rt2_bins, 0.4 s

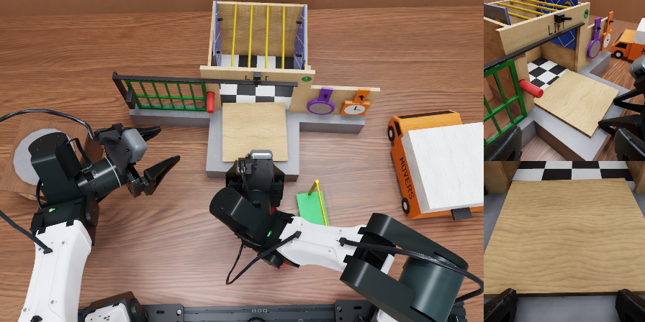R 309 3 67, 88 -1 -48, -2 -100 -2, 68. L 304 169 203, 55 -80 -24, -82 -57 0, 60. Camera 32 31 893, 33 0 -94, -2 -100 0

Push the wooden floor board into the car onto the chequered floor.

0 149 129 128 127 122 123 65 128 128 128 128 128 128 91
